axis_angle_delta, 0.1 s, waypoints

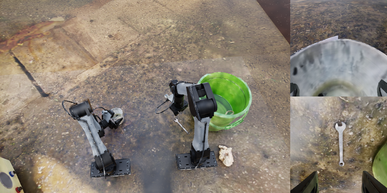R 310 -195 145, -13 -10 -99, 52 -85 2, 49. L 357 217 78, 66 -69 -31, -72 -70 4, 88. Camera -161 39 1161, 51 -2 -86, -8 -100 -2

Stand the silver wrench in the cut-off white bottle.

right position: -0.7 -0.9 -4.4; rotation: 0.17 0.71 0.68 2.8; gripper: 4.9
left position: -0.4 -0.2 -0.2; rotation: 0.02 -0.51 -0.86 0.8; gripper: 8.1
